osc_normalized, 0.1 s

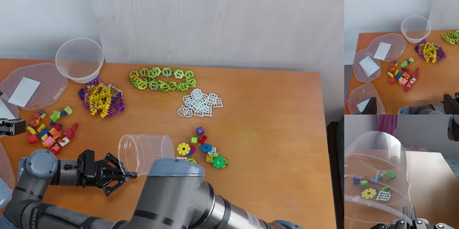R 347 87 98, 9 -94 -32, -99 -10 4, 5. L 373 367 434, 50 1 -87, 0 -100 -1, 87. Camera 12 -45 1354, 39 2 -92, 4 -100 0

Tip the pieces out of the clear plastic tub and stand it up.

[0.016, -0.038, 0.022, 0.031, 0.002, 0.000, 0.99, 0.000, 0.000, 0.000, 0.000, 0.000, 0.000, -1.00]
